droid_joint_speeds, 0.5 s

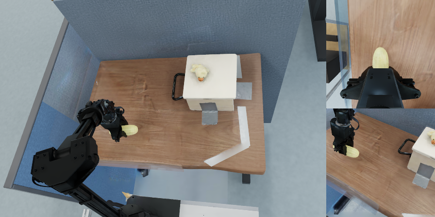R joints 24 10 30 0 49 -76, 259 103 61, -2 0 -100, 99 15 -2, 30. Camera 12 -249 767, 40 29 -87, 17 -96 -24

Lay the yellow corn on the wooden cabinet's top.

[-0.75, 0.00, -0.76, 0.02, 0.76, 0.28, 1.00]
